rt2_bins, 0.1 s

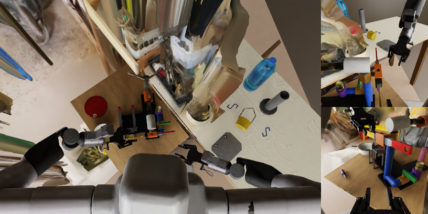R 202 -87 71, 34 91 -26, 94 -35 0, 31. L 246 117 131, 14 -87 -48, -99 -16 -1, 23. Camera 46 10 1223, 30 -1 -95, 3 -100 1

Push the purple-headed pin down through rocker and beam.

0 128 128 128 128 128 128 141 126 138 134 128 128 128 169
